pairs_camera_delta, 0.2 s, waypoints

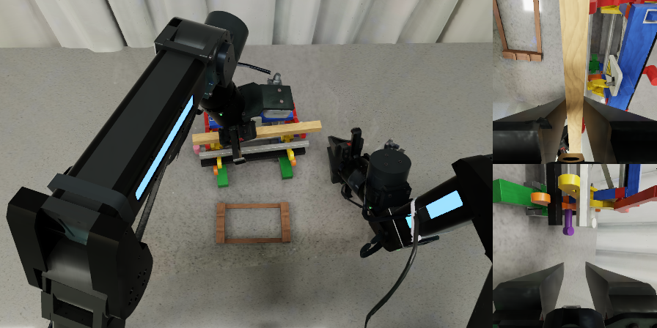R 180 -41 733, -31 -58 75, -6 -78 -62, 26. L 0 -55 614, 31 32 89, -12 -92 38, 15. Camera 761, 0 -38 -93

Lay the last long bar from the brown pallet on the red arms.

R: position x=+0 y=+0 z=+0 rotation rx=+0.1 ry=+0.0 rz=+0.0 grip=+1 | L: position x=-2 y=-7 z=+1 rotation rx=-0.1 ry=-0.1 rz=-0.4 grip=-15
